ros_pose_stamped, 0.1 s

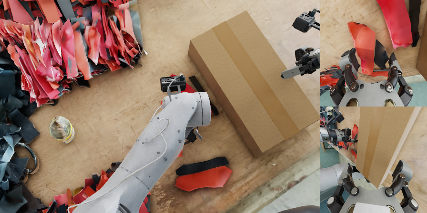R 455 -380 160, 18 68 -71, 37 -71 -60, 119. L 434 -70 42, 10 -2 -100, -24 -97 0, 86. Camera 233 65 1119, 24 -9 -97, -34 -94 0
right_pose: {position: {x: 0.4548, y: -0.3801, z: 0.1601}, orientation: {x: -0.913, y: -0.142, z: -0.151, w: 0.350}}
right_gripper: {position: 0.1194}
left_pose: {position: {x: 0.4340, y: -0.0701, z: 0.0425}, orientation: {x: 0.991, y: -0.123, z: 0.049, w: 0.005}}
left_gripper: {position: 0.0857}

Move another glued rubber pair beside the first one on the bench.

right_pose: {position: {x: 0.4548, y: -0.3801, z: 0.1600}, orientation: {x: -0.914, y: -0.142, z: -0.151, w: 0.350}}
right_gripper: {position: 0.1206}
left_pose: {position: {x: 0.4295, y: -0.0744, z: 0.0192}, orientation: {x: 0.991, y: -0.126, z: 0.044, w: 0.007}}
left_gripper: {position: 0.0655}
